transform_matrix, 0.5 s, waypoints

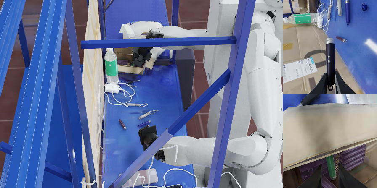R 441 -358 63, 44 -13 -89, 84 -28 46, 23. L 433 203 135, 33 -85 -40, -10 39 -91, 12. Camera 503 1522 1564, -4 -74 -68, -100 5 0
right matrix: 0.304 0.845 0.441 0.441 0.953 -0.277 -0.125 -0.358 0.017 0.458 -0.889 0.063; gripper: 0.023
left matrix: -0.940 -0.105 0.326 0.433 -0.340 0.392 -0.855 0.203 -0.038 -0.914 -0.404 0.135; gripper: 0.012

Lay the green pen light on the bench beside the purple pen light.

right matrix: 0.136 0.912 0.387 0.447 0.982 -0.073 -0.173 -0.370 -0.130 0.404 -0.905 0.044
left matrix: -0.939 -0.105 0.326 0.433 -0.340 0.392 -0.855 0.203 -0.039 -0.914 -0.404 0.135; gripper: 0.000
